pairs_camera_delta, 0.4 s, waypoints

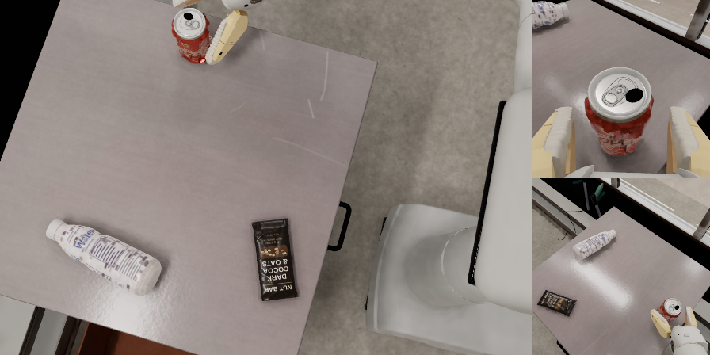R -122 -247 1051, -71 51 49, -51 -85 14, 98. Camera 1067, 0 -17 -99

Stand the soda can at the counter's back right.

position x=-6 y=+7 z=+6 rotation rx=-0.2 ry=+0.3 rz=-0.1 grip=-24
